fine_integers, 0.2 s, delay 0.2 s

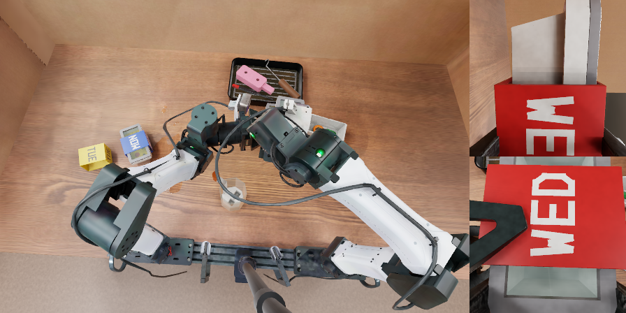R 256 -75 272, 58 -8 -81, -12 -99 1, 70. L 302 -52 254, 18 -98 0, 0 0 100, 55. Camera -19 39 858, 37 1 -93, 6 -100 1
25589,-7522,27211,29377,-1792,9541,7039,30180,-5158,25402,15685,1445,1440,5486

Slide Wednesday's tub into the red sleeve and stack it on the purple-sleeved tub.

25093,-7216,26855,29676,-1548,9105,3023,30607,-4945,24731,15776,1780,1536,1402
